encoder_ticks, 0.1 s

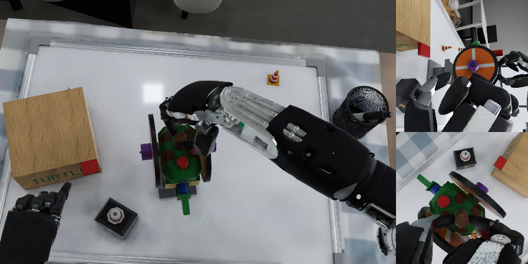R joints -120 -28 84 -63 -18 11 46, 399 73 224, -16 19 -97, 58 81 6, 17, tips 17 25 146, -1 66 139, -6 41 89, -15 37 86, -37 37 81. L joints 4 57 -17 -128 -52 33 41, 301 241 180, 79 -55 -26, 9 -31 95, 30, tips 42 19 135, 56 72 124, 45 47 85, 53 47 79, 68 35 63. Camera 133 65 881, 39 -3 -92, 12 -99 8
688,1732,3006,1332,1846,2176,2576,17,17,25,146,-1,66,139,-6,41,89,-15,37,86,-37,37,81,2094,2698,1856,595,1452,2429,2518,30,42,19,135,56,72,124,45,47,85,53,47,79,68,35,63

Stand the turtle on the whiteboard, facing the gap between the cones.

692,1705,3006,1313,1847,2157,2577,0,17,25,146,-1,65,139,-6,41,89,-15,37,86,-37,37,81,2094,2698,1856,595,1452,2429,2518,35,42,19,135,56,71,124,45,47,85,53,47,79,68,35,63
